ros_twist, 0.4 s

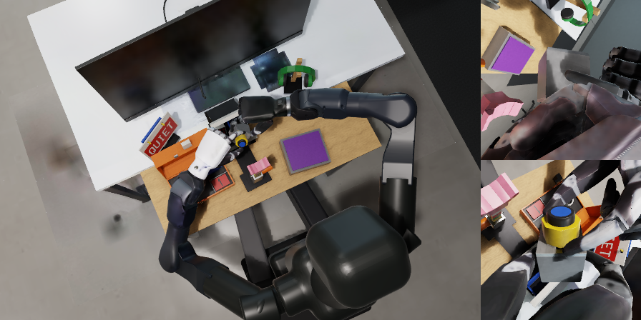R 459 33 305, -9 58 -81, 55 71 44, 45, tips 17 87 173, 17 147 187, 0 92 117, -19 97 120, -36 104 117. L 430 43 326, 2 -88 -47, 51 -39 77, 51, tips -5 86 166, -4 153 177, 10 97 113, 24 100 112, 41 104 109. Camera 177 167 1456, 18 -8 -98, -44 -90 0

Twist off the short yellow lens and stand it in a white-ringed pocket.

right_twist: {linear: {x: 0.000, y: 0.000, z: 0.000}, angular: {x: 0.00, y: 0.00, z: 0.00}}
right_gripper: {position: 0.000}
right_thumb: {thumb_x: 0.000, thumb_y: 0.000, thumb_z: 0.000}
right_index: {index_x: 0.000, index_y: 0.000, index_z: 0.000}
right_middle: {middle_x: 0.000, middle_y: 0.000, middle_z: 0.000}
right_ring: {ring_x: 0.000, ring_y: 0.000, ring_z: 0.000}
right_little: {little_x: 0.000, little_y: 0.000, little_z: 0.000}
left_twist: {linear: {x: 0.003, y: -0.001, z: 0.001}, angular: {x: 0.00, y: -0.01, z: -0.01}}
left_gripper: {position: 0.000}
left_thumb: {thumb_x: 0.003, thumb_y: 0.014, thumb_z: -0.003}
left_index: {index_x: 0.003, index_y: -0.020, index_z: -0.002}
left_middle: {middle_x: 0.000, middle_y: 0.000, middle_z: 0.000}
left_ring: {ring_x: 0.000, ring_y: 0.000, ring_z: 0.000}
left_little: {little_x: 0.000, little_y: 0.000, little_z: 0.000}
